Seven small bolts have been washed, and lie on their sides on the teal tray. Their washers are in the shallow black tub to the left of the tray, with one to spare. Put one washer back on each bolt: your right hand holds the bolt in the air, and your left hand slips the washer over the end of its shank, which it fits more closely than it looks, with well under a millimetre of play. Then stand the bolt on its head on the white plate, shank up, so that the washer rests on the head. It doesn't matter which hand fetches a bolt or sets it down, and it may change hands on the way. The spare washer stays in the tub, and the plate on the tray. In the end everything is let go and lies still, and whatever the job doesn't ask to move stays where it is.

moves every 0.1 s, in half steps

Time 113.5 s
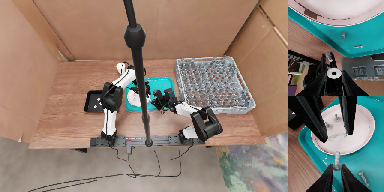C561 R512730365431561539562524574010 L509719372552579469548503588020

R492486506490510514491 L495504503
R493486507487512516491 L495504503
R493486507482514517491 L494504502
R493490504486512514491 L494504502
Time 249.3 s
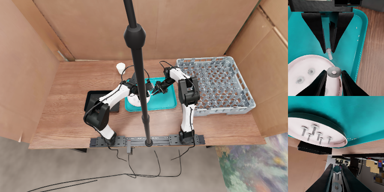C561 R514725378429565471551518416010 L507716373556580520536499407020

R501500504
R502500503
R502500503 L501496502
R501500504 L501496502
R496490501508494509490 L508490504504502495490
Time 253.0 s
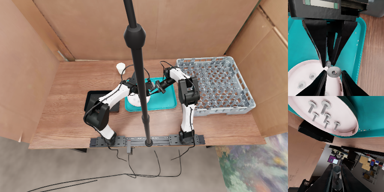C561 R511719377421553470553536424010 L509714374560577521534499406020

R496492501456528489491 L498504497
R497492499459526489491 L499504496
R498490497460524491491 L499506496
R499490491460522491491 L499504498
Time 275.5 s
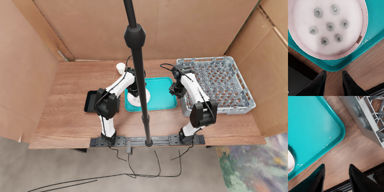C561 R553709363500600498581499442033 L482719372499600499576500435021

L476462492507502496500
L477466491504502495500
L476466492
L476466492
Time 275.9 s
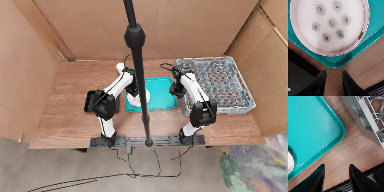C561 R553709363501600498581498442033 L480717372499600499576500434021

L481468493505502497500
R499496503 L486472493505502497500
R499496503 L489474495505502497500
R499496503 L489476495
R499496503 L489476495504500495500
R499496503 L489476495
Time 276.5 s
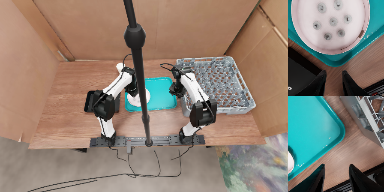C561 R553709364501600498581498442033 L479716371499600499575500434021

L489476495504500495500
L489474495505500497500
L489474495
L489474495505500497500
L492474496504500495500
L491476494504500495500
L493480497504500495500
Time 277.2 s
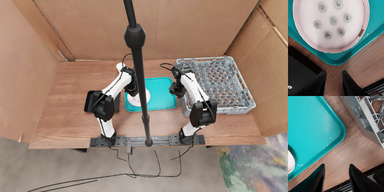C561 R553709364501600498581499442033 L479715371499600500575500434021

L494484499
L494486499
L494486499
L494486499
L494486499
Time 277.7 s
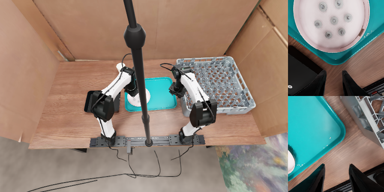C561 R553709364501600498581498442033 L478714371500600500575501434021

L496488501
L499490498
L502496499
hold
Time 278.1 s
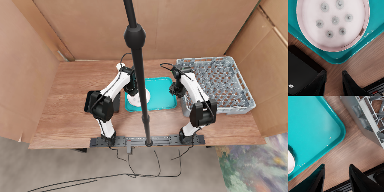C561 R553709364501600498581498442033 L478713371500600501575501434021

hold
hold
hold
hold
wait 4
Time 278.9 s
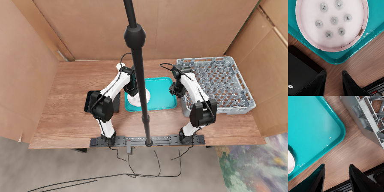C561 R553709364501600498581498442033 L478713371501600501575500434021

hold
hold
hold
hold
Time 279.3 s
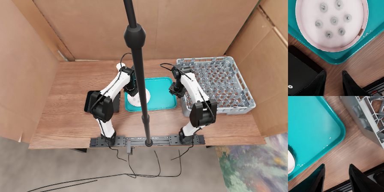C561 R553709364501600498581498442033 L478713371501600501575500434021

done
